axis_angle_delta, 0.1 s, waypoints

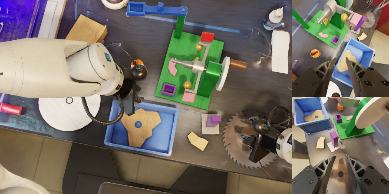R 300 -233 96, 28 48 -83, 92 -39 9, 31. L 331 61 142, 9 -38 -92, -88 -46 10, 33. Camera 107 1 1068, 23 4 -97, 18 -98 0

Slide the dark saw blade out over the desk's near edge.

right position: -0.5 -0.4 -0.4; rotation: 0.18 -0.05 -0.98 8.7; gripper: 3.2
left position: 1.8 -1.0 -1.3; rotation: -0.33 -0.44 0.84 8.4; gripper: 3.4
